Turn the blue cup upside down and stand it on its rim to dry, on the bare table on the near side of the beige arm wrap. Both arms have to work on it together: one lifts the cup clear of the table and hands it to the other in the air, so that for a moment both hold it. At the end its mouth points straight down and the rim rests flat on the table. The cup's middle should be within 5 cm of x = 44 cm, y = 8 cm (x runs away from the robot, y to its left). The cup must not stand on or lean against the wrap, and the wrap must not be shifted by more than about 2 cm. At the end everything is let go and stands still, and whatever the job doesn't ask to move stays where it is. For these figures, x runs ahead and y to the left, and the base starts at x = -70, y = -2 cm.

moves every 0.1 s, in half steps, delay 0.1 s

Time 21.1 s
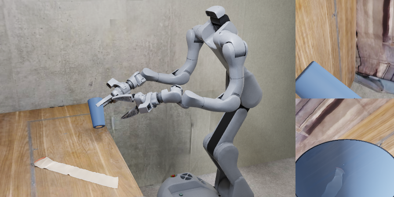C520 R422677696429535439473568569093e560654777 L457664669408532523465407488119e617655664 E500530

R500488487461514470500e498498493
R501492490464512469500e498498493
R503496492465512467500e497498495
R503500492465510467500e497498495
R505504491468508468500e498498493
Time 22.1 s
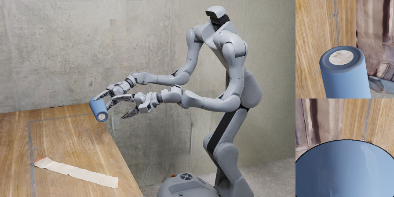C520 R426673689438531428529594516093e560653775 L457664669408532523465407488119e617655664 E500530

R506510496490502486500e501500498
R505510497495502490500e500500500
R502508501e500500500
R503504499
R503504497
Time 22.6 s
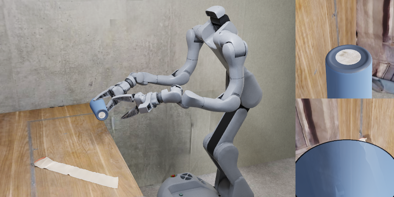C520 R427673689439532428535593511093e560653774 L457664669408532523465407488119e617655664 E500530

R503506497
R503506497
R503506499
R502504501
R502504501
R500504500
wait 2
L485506501e487500500
L445520507502498501500e454498497
L405532519e420494494
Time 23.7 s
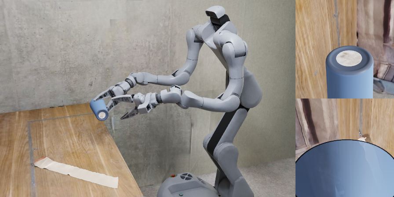C520 R427673689439532428535593511093e560653774 L455666669408532523464407488119e614655664 E500530

L387532523e400488490
L392524525500502500500e404482491
L427510516e430484494
L465498509e469492498
L491498503
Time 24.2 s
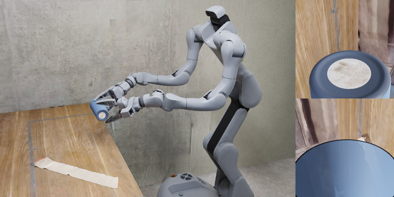C520 R427674689439532428535593511093e560653774 L433673674408532523464408488119e596652662 E500530

hold
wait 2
L497500501499500502495
L499500502499500502495
L501502503500500500490
L499502502500500500490
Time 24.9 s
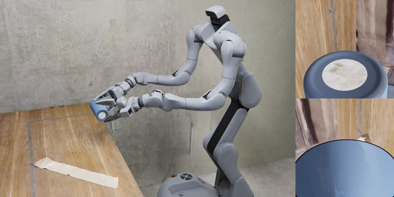C520 R427674689439532428535593511093e560653774 L433672674408532523465407488112e596652662 E500530

L499500502500500500490
L500500500500500500490
L500500500500500500490
L500500500500500500490
L500500500500500500490
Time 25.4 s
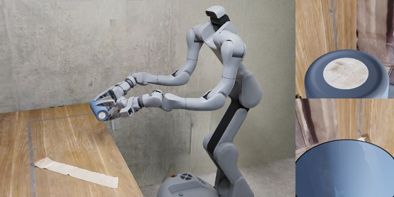C520 R427674689439532428535593511093e560653774 L433673675408532523465407488088e596652663 E500530

L500500500500500500490
L500500500500500500490
L498500499500500500490
L498500499500500500495
L500500500500500500495
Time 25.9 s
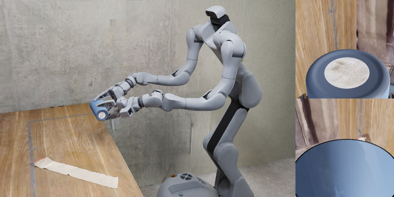C520 R427674689439532428535593511092e560653774 L433673675408532523465407488079e596652663 E500530

L500500500500500500495
L500500500500500500505
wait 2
R500502500500500500528
R500502500500500500528
R500500500500500500517
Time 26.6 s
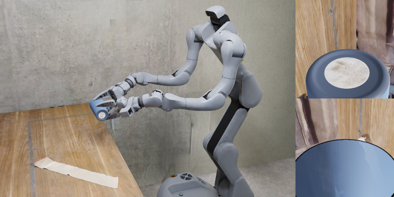C520 R427674689439532428535593511116e560653774 L433672675408532523465407488079e596652663 E500530

hold
hold
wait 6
R507498511e506504506
R525488540498500499500e527510522
R547478575497502497500e551518538
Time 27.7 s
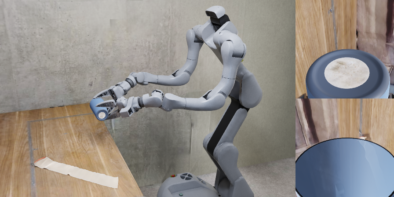C520 R428672690439532428535593511118e562653776 L433672675408532523465407488079e596652663 E500530

R569470590e568520548
R580468590e575516553
R576472574504498501500e566512547
R556484548e546506532
R527496520e520502515
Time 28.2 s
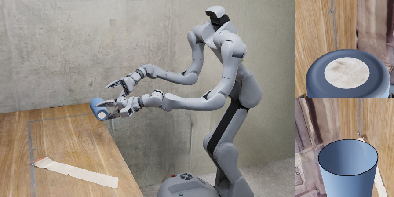C520 R445663710439532428536593510118e575657786 L433672675408532523465407488079e596652663 E500530

R508502507
R501502503
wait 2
L499502497498500499500e499500497
L496504494489502501500e496498494
L491506491478502501500e493494489
L488506492472504503500e489492482
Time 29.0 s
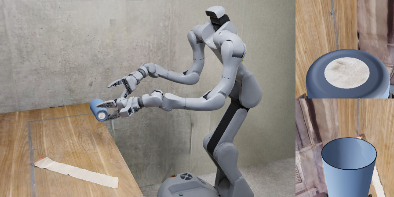C520 R446664711439532428536593511118e578657787 L432673674408533522465407493079e595652662 E500530

L485510482463506504500e489490477
L483512475454508504500e485486474
L484512478450512504500e482484471
L483514475446514505500e484482467
L484518473442516502500e482480466
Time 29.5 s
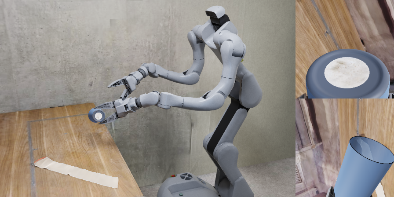C520 R446664711439532428536593511118e578657787 L429677670408537515469411532079e592649656 E500530

L487518468441516501500e482478465
L489520465438518502500e484478465
L491524457439518501500e484476465
L496526454440518497500e484476465
L498526451442518496500e485476468
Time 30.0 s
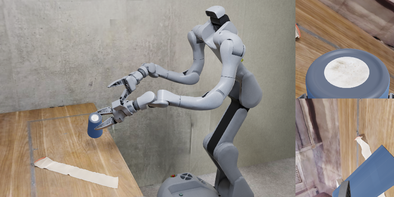C520 R446664711439532428536593511118e578657787 L426685660410543506480447582079e588643647 E500530

L501528448445518494500e487476470
L503526446449516494500e488478473
L505524447456512492500e489480475
L504520449463510492500e491482478
L504516455468510494500e493484483
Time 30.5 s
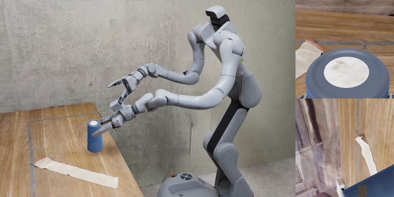C520 R446664711439532428536593511118e578657787 L427691649413549498489485598079e586638642 E500530

L506512464477506494500e496488486
L503508478487504496500e498494493
L500502487e499496496
L500502494
L501502496
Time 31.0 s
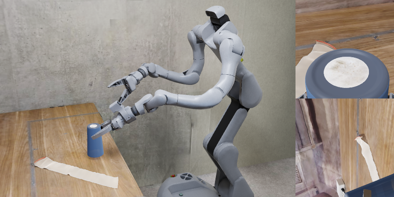C520 R446664711439532428536593511118e578657787 L428693643414551495493500600079e585636639 E500530

hold
hold
L500506500
L500510500
L500510500
L497508501
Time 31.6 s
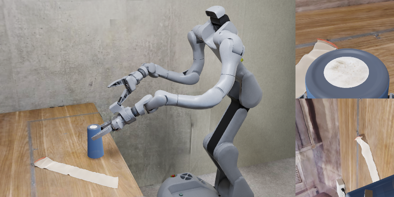C520 R446664711439532428536593511118e578657787 L428694642414551495493499600079e585636639 E500530

L499508502
L499506502
L498504499
L500506500
L499506502
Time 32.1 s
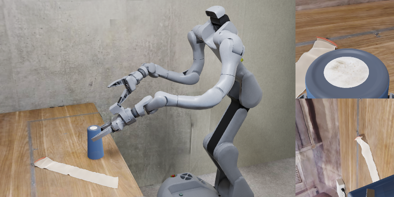C520 R446664711439532428536593511118e578657787 L428695642414551495493499600079e585636640 E500530

L499506502
L499508502
L500508500
L499508502
L499508502
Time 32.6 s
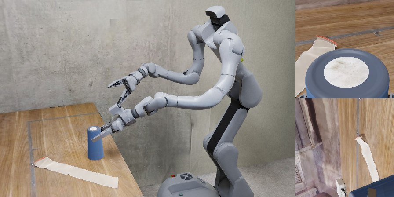C520 R446664711439532428536593511118e578657787 L428696642414551495493499600079e584636640 E500530

L499510502
L502510501
L502510501
L504510501
L504510501
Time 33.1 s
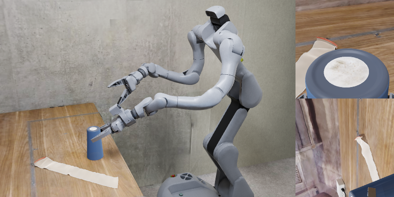C520 R446664711439532428536593511118e578657787 L428696642414550495493499600079e584636640 E500530

L504510501
L504510501
L504510501
L504510501
L504508501
L504508501
L504508501
L504508501
L504508501
L504508501
L504508501500500500540
L504508501500500500540
L500502500500500500526
L496496499500500500506
L496496499
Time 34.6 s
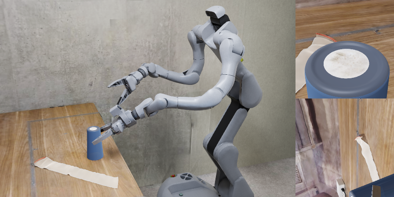C520 R446664711439532428536593511118e578657787 L428698643414551495493499600118e585637640 E500530

hold
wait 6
L506498500e508504501
L523490499502498501500e527510496
L544478500e549514491
L565472496503498499500e568516487
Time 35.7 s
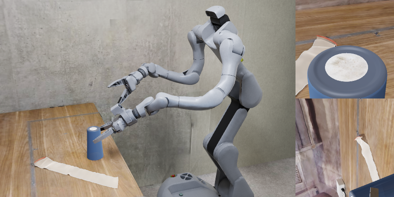C520 R446664711439532428536593511118e578657787 L431695643414551495493499600119e588638640 E500530

L578466501e578516486
L584462507e582512487
L582464513498502499500e578508488
L570472513e564504492
L547486510496502499500e540500494
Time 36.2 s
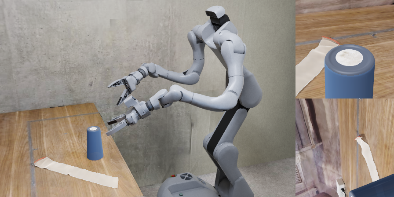C520 R446664711439532428536593511118e578657787 L449685644414550495493498600119e604640637 E500530

L522496505e518500497
L506500500
L501498496
L501498496
L501498496
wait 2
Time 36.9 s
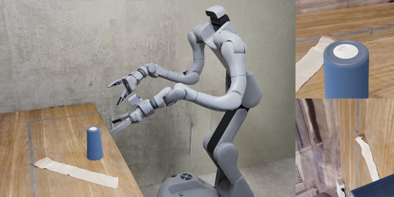C520 R446664711439532428536593511118e578657787 L453683645414551495494500600119e609640636 E500530

hold
hold
hold
hold
hold
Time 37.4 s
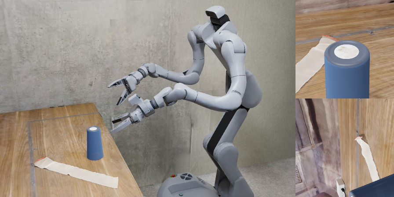C520 R446664711439532428536593511118e578657787 L453683644414551495493500600119e609640636 E500530

hold
hold
hold
hold
hold
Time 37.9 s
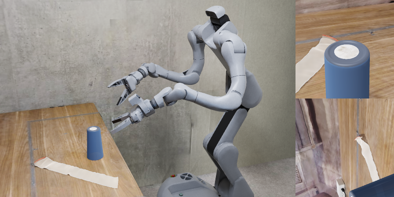C520 R446664711439532428536593511118e578657787 L453683644414551495493500600119e609640636 E500530

hold
hold
hold
hold
hold
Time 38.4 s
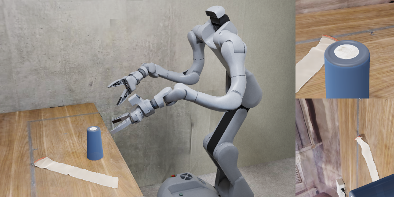C520 R446664711439532428536593511118e578657787 L453683644414551495493500600119e609640636 E500530

done
